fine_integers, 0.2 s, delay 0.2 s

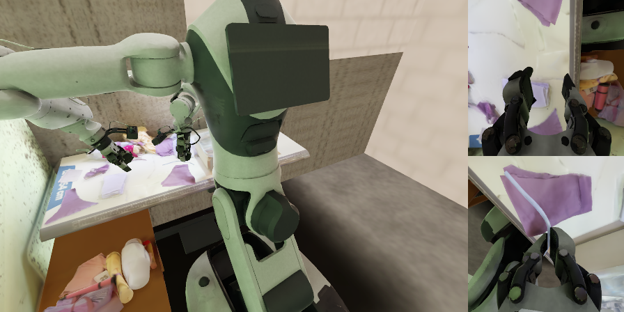R 235 154 82, 1 14 -99, 80 -59 -8, 2. L 233 374 132, -5 -44 -90, -99 11 0, 41. Camera -576 353 629, 73 -41 -55, -49 -87 0
23545,15449,8231,-26974,-13538,-1043,243,23263,37385,13176,18493,-20648,4273,4072

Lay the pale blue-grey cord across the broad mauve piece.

23426,15921,6845,-26888,-13610,-985,0,23255,37387,13174,18505,-20648,4287,4020
